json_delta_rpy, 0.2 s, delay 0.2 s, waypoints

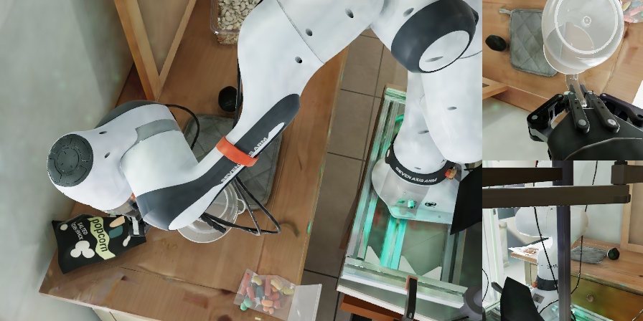R 461 303 128, -9 -30 -95, -27 92 -27, 16. Camera 172 698 1122, 14 -47 -87, -96 -29 0

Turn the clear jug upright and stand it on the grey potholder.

{"arm": {"position": {"x": -33.1, "y": -62.5, "z": 40.0}, "rotation": {"roll": -13.8, "pitch": -27.5, "yaw": -19.3}, "grip": 0.01}}
